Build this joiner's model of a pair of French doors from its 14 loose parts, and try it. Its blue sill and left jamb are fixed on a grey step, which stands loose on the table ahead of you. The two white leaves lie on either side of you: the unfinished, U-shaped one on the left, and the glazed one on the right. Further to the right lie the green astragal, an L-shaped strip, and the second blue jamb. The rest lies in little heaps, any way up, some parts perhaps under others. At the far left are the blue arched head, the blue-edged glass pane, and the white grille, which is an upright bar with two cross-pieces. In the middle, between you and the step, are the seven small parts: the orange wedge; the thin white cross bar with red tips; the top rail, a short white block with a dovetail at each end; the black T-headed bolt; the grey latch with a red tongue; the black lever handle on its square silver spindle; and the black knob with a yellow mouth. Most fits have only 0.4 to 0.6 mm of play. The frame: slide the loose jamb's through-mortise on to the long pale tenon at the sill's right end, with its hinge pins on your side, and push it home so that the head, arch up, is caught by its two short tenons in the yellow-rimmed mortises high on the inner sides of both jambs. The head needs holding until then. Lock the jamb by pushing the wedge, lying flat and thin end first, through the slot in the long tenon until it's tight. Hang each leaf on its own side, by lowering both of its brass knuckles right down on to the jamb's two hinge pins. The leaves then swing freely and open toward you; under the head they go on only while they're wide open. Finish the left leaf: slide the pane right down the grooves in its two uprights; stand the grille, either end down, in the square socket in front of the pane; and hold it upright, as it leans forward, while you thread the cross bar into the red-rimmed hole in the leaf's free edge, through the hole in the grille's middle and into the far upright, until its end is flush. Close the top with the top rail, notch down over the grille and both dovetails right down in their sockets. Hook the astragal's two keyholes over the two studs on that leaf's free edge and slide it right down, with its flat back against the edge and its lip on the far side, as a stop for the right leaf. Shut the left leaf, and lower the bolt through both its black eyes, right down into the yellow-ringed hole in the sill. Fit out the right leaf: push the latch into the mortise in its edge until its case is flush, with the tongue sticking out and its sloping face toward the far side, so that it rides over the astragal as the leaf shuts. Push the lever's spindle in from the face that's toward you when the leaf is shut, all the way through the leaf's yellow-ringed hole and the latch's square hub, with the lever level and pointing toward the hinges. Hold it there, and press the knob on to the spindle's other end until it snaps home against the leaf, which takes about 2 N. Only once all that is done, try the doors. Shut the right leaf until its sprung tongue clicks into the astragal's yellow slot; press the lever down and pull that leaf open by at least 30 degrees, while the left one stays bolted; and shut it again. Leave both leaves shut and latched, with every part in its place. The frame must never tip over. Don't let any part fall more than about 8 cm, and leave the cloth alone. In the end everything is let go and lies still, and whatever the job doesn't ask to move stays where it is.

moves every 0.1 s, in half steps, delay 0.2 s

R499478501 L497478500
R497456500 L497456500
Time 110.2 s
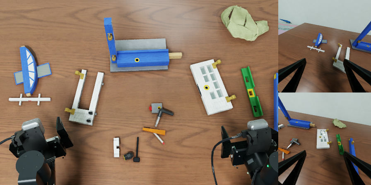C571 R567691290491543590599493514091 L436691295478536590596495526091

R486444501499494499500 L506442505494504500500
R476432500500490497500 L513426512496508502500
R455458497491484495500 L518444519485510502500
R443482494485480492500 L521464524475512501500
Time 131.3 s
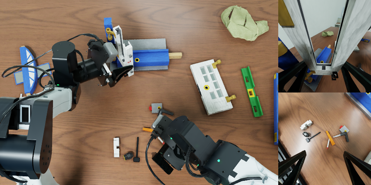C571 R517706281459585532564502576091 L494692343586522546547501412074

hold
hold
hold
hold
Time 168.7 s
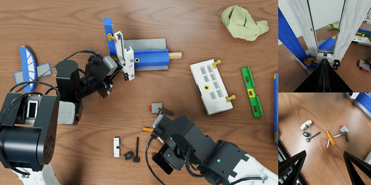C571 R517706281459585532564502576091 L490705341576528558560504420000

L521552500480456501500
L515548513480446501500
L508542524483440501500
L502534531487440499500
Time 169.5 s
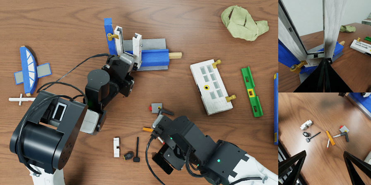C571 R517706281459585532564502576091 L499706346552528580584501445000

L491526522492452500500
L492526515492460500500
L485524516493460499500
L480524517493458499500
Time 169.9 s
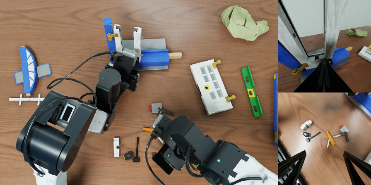C571 R517706281459585532564502576091 L499704350538528588592500461000

L484522515493462502500
L482522511493468502500
L485522508496476502500
L489522506496482502500
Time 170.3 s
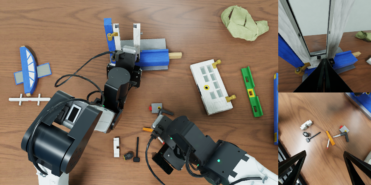C571 R517706281459585532564502576091 L497704352523529593597499476000

L496524504496488502500
L496522504496490502500
L496524504494490503500
L496522504494490503500
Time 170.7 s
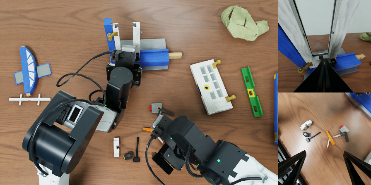C571 R517706281459585532564502576091 L496704353519529594598499481000

L496522504496490502500
L497522503496492502500
L497522503496492502500
L497522503496494502500
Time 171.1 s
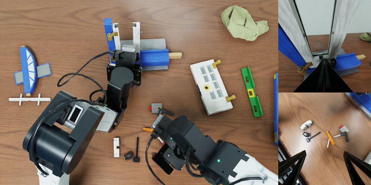C571 R517706281459585532564502576091 L496704353517529594598499482000

L499522501496496502500
L499522501494496503500
L499522501494496503500
L496510478497498500500
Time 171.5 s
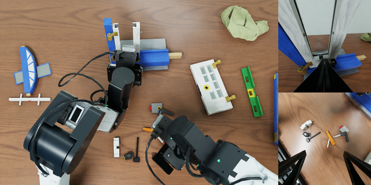C571 R517706281459585532564502576091 L496704353516529594599499483000

L493496454
L483494439
L478482435496496502500
L464482451493494505540
L447488463489490509540
L439488469485490511540
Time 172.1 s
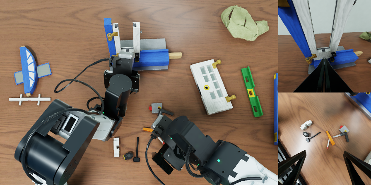C571 R517706281459585532564502576091 L493703346515531594599500484008

L429488471482488511522
L428466481486488509513
L433450491488488508500
L430452488485490508500
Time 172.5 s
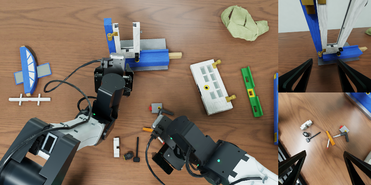C571 R517706281459585532564502576091 L485700342509540591599504489059

L429450489485490508500
L453458495493496505500
L453466495490496502500
L443476489480496504500
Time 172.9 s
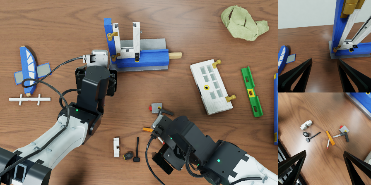C571 R517706281459585532564502576091 L470694339497552585600509497061

L446476491485496502500
L446482503484496499500
L442504504477496498500
L442518504474496498500
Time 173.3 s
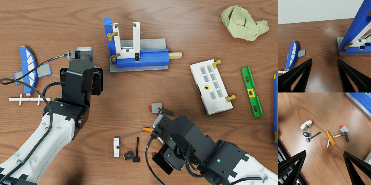C571 R517706281459585532564502576091 L461694337493562578599511501061

L443524513474496496500
L440532516471498493500
L439530517473496491500
L437528519474496490500
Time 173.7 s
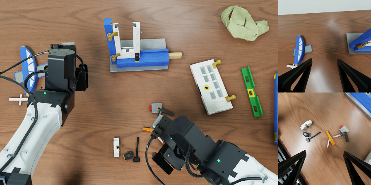C571 R517706281459585532564502576091 L450696337488573568599510506061

L436528520474498490500
L439528520475498491500
L437530519474496490500
L437534516471496490500
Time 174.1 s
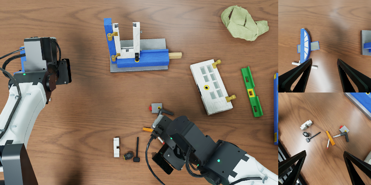C571 R517706281459585532564502576091 L437701340488583554599507511061

L446528515475498491500
L447528514478498491500
L454526512478498491500
L457526512481498491500
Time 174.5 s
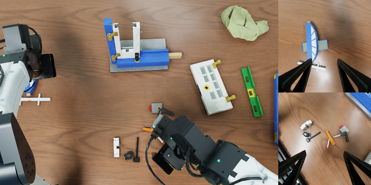C571 R517706281459585532564502576091 L425705342489591540599505516061

L464524510483498492500
L471522506484500494500
L475520507488500495500
L480520504488500495500
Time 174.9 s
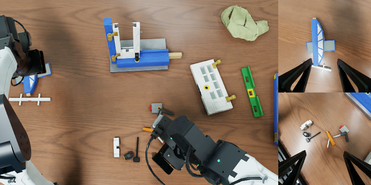C571 R517706281459585532564502576091 L418708344491595530598503519061

L485518502491500495500
L486518501491500495500
L486518501491500495500
L486518501490500496500
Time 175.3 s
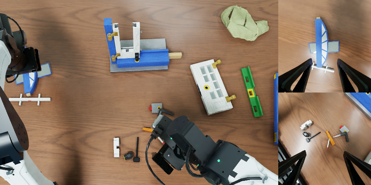C571 R517706281459585532564502576091 L414709345492596526598503520061

L486518501491500495500
L492516500493500496500
L496514499
L500514497
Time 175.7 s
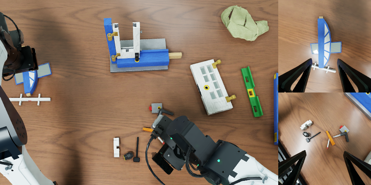C571 R517706281459585532564502576091 L412710345492597522598503521061

L501514496
L501514496
L501514496
L500512497
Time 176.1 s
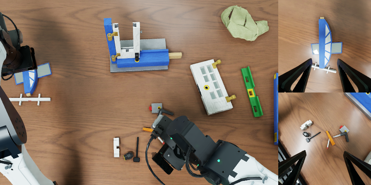C571 R517706281459585532564502576091 L412710345493597522598503521061

L499508499
hold
hold
hold
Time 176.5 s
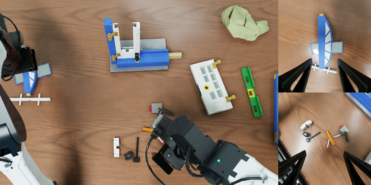C571 R517706281459585532564502576091 L412712345494598520598502521061

hold
L503512494499500499500
L505522488497500497500
L506528484494500497500
L505532488496500496500
L504536490
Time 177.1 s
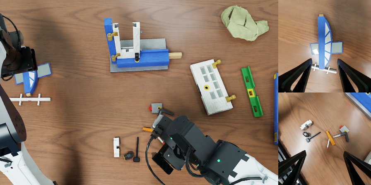C571 R517706281459585532564502576091 L412712345494598521598501520061

L504532490
L502528491497500497500
L501526496
L503528494
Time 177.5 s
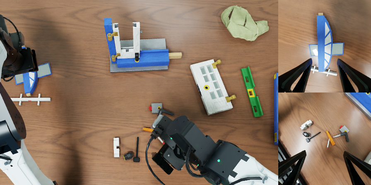C571 R517706281459585532564502576091 L411714346495598520598501520061

L504532490497500497500
L504524490
L505520486
L506520484
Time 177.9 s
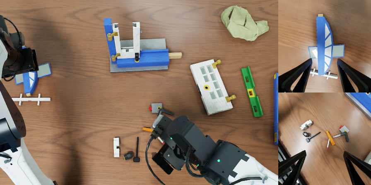C571 R517706281459585532564502576091 L411716347495598522598500520061

L506520484
L505520486
L505518486
L504514487
L501508493
